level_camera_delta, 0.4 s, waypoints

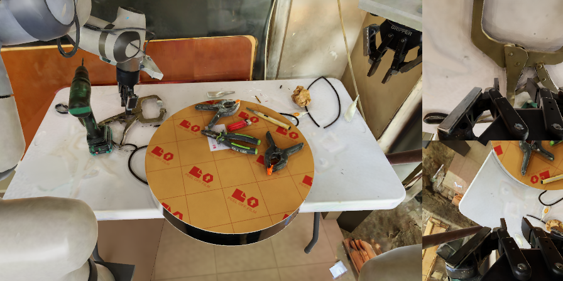R 368 351 504, 0 100 -1, -61 0 79, 31. L -316 657 746, -25 96 -15, 49 -1 -87, 48. Camera 694, -1 75 66, 100 1 0

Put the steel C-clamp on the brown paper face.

R500500500500500500499 L502516505501500499499
